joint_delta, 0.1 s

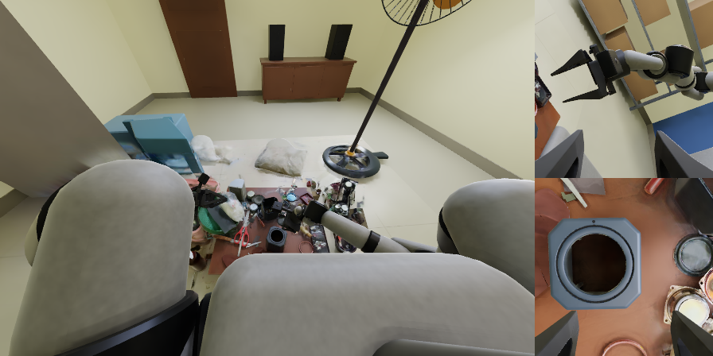R joints -4 33 -47 -114 -17 56 -37, 404 -24 199, 15 35 -92, 93 -36 2, 54. L joints -22 52 -30 -64 53 32 -99, 437 246 351, 1 -100 -2, -45 -2 89, 40. Torso joints 303. Base. Camera 65 62 854, 70 0 -72, 0 -100 0

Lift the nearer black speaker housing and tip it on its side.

R489506493475504523490499 L486505495498508511500499 T480 B500500500
